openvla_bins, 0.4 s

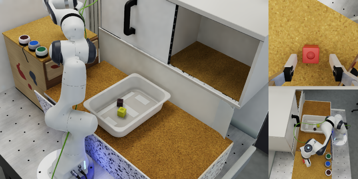R -388 -387 1987, -1 65 76, 96 21 -17, 66. Camera 1254, 5 -77 -64

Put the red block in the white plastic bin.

126 138 138 128 128 128 208
